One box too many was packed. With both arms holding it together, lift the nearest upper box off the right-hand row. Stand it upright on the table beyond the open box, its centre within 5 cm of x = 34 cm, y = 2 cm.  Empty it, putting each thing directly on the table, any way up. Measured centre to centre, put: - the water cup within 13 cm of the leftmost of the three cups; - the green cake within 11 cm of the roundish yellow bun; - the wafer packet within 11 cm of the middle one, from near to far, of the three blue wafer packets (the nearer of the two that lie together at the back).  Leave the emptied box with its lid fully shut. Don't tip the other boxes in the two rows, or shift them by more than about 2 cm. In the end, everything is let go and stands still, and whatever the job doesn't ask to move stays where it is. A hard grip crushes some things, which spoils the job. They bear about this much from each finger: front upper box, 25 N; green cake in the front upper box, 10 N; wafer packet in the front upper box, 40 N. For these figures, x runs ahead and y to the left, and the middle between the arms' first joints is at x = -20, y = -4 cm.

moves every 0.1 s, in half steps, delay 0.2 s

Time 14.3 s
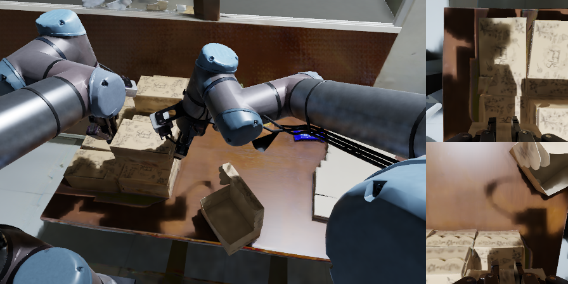C548 R475650377465593504487500401020 L434643382507600499512500599020

R492492502 L506498499
R492492502 L506498499
R492492502 L506498499
R492492502 L506498499
R502490508 L515496503
R513488513501498504500 L524494507
R515486513 L526494507500498500500
R522486518501496504500 L533492509
R527484519501494504500 L537492510500496500500
R525486519501494504500 L535492509
R529486520500494502500 L539494510500496498500
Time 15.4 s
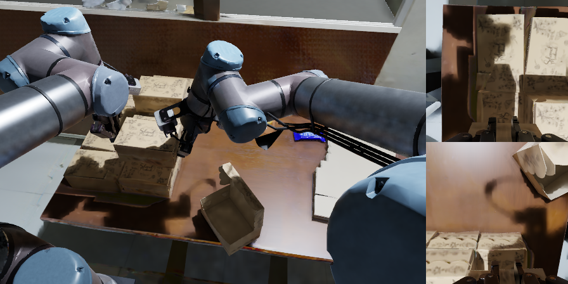C548 R478650378464593504488500401020 L436642383506600500511500599020

R529486522 L539494512
R527488519 L537494512
R529488522500494502500 L539496512500496498500
R529490522501494504500 L541496511500494498500
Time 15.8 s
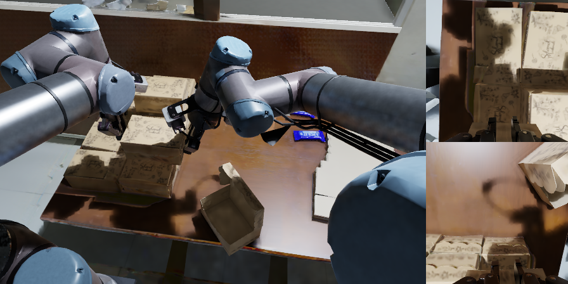C548 R482649380464593503490500400020 L440641385506600500510500600020

R532490526501492504500 L544496513500492498500
R523492522501494504500 L535498511500494498500
R525492521500494502500 L535498511500494498500
R525492521500494502500 L537498512
